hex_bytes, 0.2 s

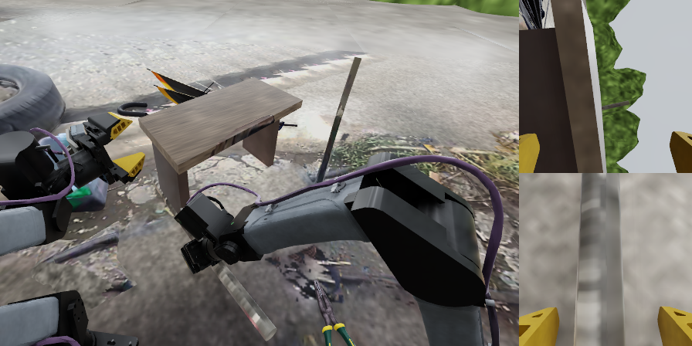R -105 530 342, -36 80 47, 78 -2 62, 60. L -253 299 445, 57 -7 82, 0 -100 -9, 81. Camera 556, 3 65 76, 100 -4 0

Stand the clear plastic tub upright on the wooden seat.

8118237027F67FB80B59C8B684F7178978368C0209
